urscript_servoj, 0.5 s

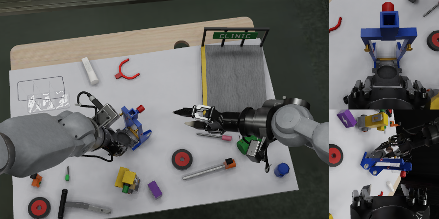R joints 13 25 -74 103 -26 20 -1, 488 -73 155, 36 79 -50, 21 45 87, 67. L joints -54 -71 129 -98 -110 10 6, 482 103 47, 18 -29 -94, -85 -53 0, 53. Camera 107 29 1270, 35 -5 -94, -14 -99 0
servoj([0.2274, 0.4351, -1.2902, 1.7918, -0.4496, 0.3523, -0.0188]) # right
rq_move(60) # right
servoj([-0.9384, -1.2418, 2.2477, -1.7188, -1.9188, 0.1743, 0.1035]) # left
rq_move(100) # left

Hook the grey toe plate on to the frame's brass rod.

rq_move(63) # right
servoj([-0.9066, -1.2455, 2.2270, -1.6859, -1.9076, 0.1821, 0.1098]) # left
rq_move(219) # left
